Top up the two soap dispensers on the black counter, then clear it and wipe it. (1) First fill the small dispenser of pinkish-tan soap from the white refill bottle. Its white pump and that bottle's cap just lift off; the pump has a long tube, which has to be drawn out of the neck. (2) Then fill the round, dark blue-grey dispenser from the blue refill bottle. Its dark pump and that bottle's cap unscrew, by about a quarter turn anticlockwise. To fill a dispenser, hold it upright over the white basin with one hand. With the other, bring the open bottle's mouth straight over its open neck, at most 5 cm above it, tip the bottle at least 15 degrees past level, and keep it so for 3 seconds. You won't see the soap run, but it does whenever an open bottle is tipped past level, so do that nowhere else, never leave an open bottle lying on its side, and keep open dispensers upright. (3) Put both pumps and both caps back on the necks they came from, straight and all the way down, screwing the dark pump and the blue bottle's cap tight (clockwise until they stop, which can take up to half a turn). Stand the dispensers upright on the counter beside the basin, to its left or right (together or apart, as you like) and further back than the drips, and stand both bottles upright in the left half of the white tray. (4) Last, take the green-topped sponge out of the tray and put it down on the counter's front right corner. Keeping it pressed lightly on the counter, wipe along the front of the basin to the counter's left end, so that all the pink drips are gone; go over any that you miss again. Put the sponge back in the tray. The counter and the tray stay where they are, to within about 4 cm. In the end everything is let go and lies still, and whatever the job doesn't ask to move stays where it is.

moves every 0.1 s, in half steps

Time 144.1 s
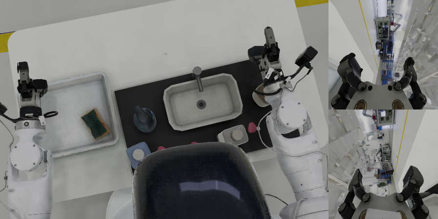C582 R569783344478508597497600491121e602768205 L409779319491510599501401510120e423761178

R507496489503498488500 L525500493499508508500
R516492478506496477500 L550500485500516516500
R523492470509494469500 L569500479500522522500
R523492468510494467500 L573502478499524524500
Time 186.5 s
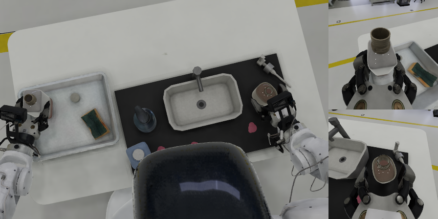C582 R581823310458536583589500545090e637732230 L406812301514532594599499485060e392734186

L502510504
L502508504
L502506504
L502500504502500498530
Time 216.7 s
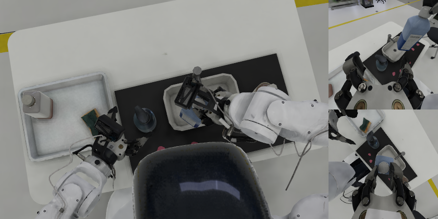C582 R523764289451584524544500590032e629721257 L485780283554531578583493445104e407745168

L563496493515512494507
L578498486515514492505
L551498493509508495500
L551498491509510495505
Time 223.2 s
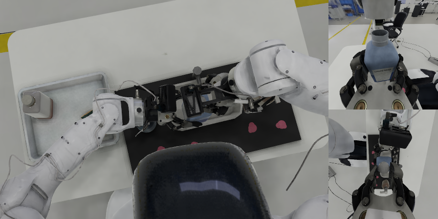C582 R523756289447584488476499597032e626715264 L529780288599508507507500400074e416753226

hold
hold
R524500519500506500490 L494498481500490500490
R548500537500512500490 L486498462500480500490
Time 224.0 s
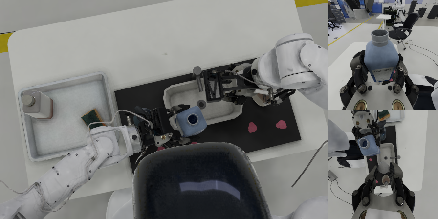C582 R537759297446584495489499599032e633713254 L524779278595508529529500404074e407752209

R539542510500518500490 L481510454498478500490
R531558495500518500490 L476518465500476500490
R532570483498516498490 L474524463498476500490
R520546486498510500490 L485516474498486500490
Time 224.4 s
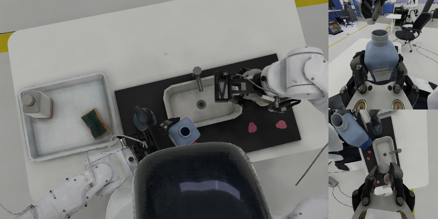C582 R543769297446584502501498600032e638713247 L519782272589508544545500410074e403751197

R518546486498510500490 L484524480498486500490
R519558488500514500490 L473532487500480500490
R526572481498516500490 L468544481498478500490
R520552484496510500490 L478536484498484500490
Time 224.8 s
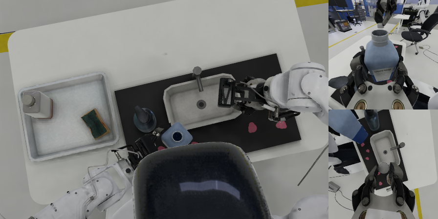C582 R546779296446584507509498600032e640712242 L515786270583507555555500417074e403750192

R520552482496510500490 L478536484498484502490
R522560486500516500490 L471540485500480502490
R526572479498516500490 L468546481498478500490
R516550482498510500490 L478536484498484500490
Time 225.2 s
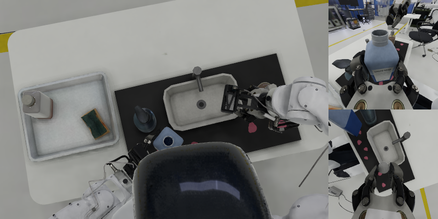C582 R551791293447584512519498598032e641712238 L508794268574507567568500426074e404750186

R511550475498512500490 L481534486498484500490
R507556469500516500490 L475538487500480500490
R509568455496516500490 L470548483498478500490
R503544468496508500490 L481532488498486502490
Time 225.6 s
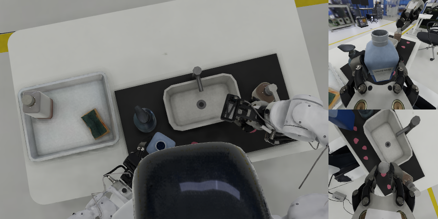C582 R553802287449584517529499596032e642712236 L502801266564507577577499436074e407752181

R498540464498508500490 L489532491498490502490
R492546459502514500490 L490536495500490500490
R490558441498514500490 L491548493500490500490
R491542455496510502490 L492536495500494500490
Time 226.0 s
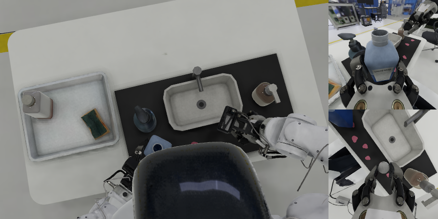C582 R552811280451584522538498592032e641714235 L500808265559507581581499441074e411754179

R490542457496510502490 L496528496
R492550457500512500490 L500524498
R492560443498514500490 L502524498
R494542457498510502490 L502516500
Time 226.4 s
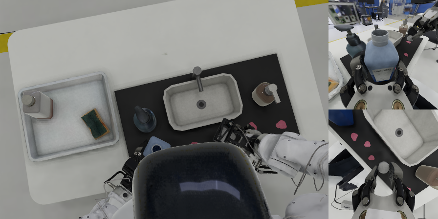C582 R551820272453584527547498588032e640719236 L500813265558507581581499442074e413756179

R493540467498506502490 L504510500
R496544481 L504506500
R496544477498504500490 L504504498
R498534484e493528493 L504504498
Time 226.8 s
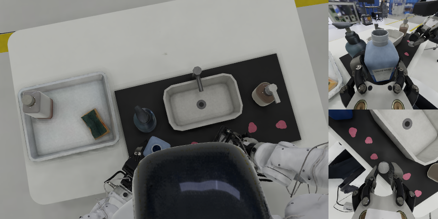C582 R551828268454584528550499587032e639723237 L500814265558507581581499442074e414756180

R497524488500504500490e495522491 L504502498
R499522492 L504502498500500500530
R498520496 L504502498500500500530
R498518500 L502502498500500500525
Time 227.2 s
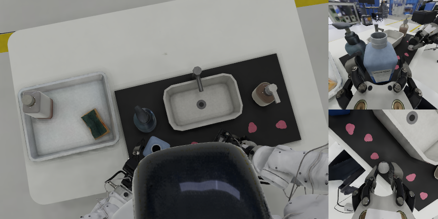C582 R551832267454584528551499586032e638727237 L500814265558507581582499442095e414756180

R498516500 L500504496500500502508
R498514500 L500504498
R500510500 L500504498
R498508500
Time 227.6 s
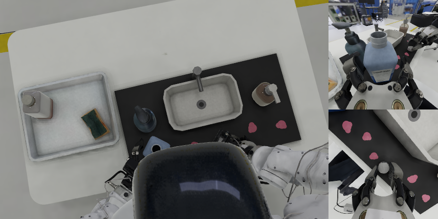C582 R551834267455584528551499586032e637728237 L500814265558507581582500442102e414756180

R498508500
R498506498500498500522
R498504500500498500522
R498502500500500500519
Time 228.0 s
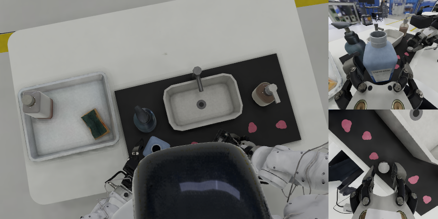C582 R550835267454584528551499586050e637729237 L500814265558507581582500442102e414756180

R500500500500500500505
hold
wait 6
R507474495 L484492476
R513448489 L467484452
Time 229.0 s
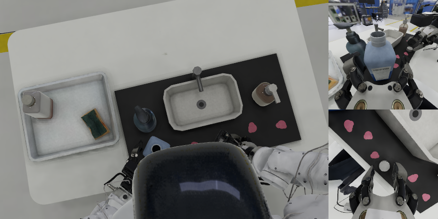C582 R551834266454585528551499586053e637728237 L499813263558507581582500442102e413756179

R511458495 L470488461
R485460506502504500500 L473488467
R464450514 L470484465
R462456514 L473490469
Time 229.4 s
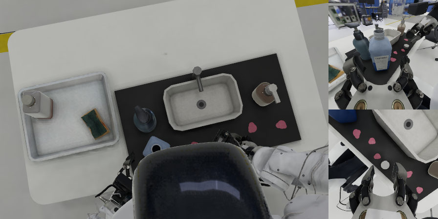C582 R549823266455585529552499585053e639724236 L493811254558507581581500442102e408750175

R456466519502504502500 L487496489
R445472522500506502500 L496496500
R429464527502504504500 L496498502
R456476519 L496498504
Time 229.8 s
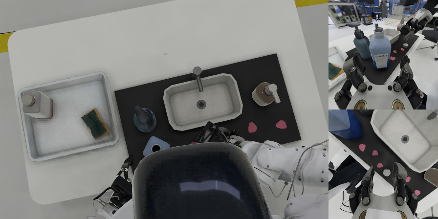C582 R539818270456584530555499584053e636729240 L492810253558507581581500442102e407749174

R454476519500502502500 L496498504
R449476523500506500500 L496498504
R431464529502506502500
R454476517
